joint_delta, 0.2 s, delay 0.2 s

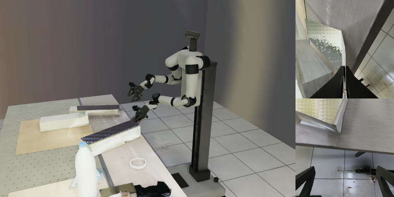R joints 34 42 17 -150 37 59 19, 429 -284 89, 73 -13 -67, 3 -98 22, 89. L joints -2 9 -60 -96 -63 80 -10, 491 25 26, 78 28 -56, -52 -21 -83, 3. Torso joints 690. Base. Camera 1048 1776 868, -33 -88 -34, -94 35 0

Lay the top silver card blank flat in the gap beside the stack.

R500500500500500500500499 L463528440461491560480497
